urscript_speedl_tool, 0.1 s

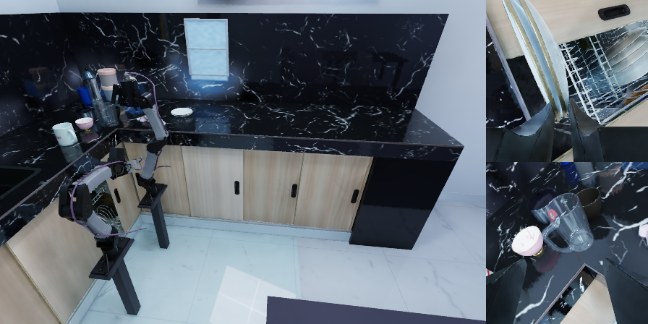R -677 451 1383, -63 5 77, 72 39 57, 79. L -700 770 1148, -36 54 76, 33 84 -44, 14. Camera 649, 0 52 85, 100 0 0

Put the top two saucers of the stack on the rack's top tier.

speedl(in_tool([-0.054, -0.064, 0.104, -0.33, -0.04, -0.37]), a=5) # right
rq_move(19) # right
speedl(in_tool([-0.071, 0.066, 0.034, -0.03, -0.35, -0.13]), a=5) # left
rq_move(255) # left
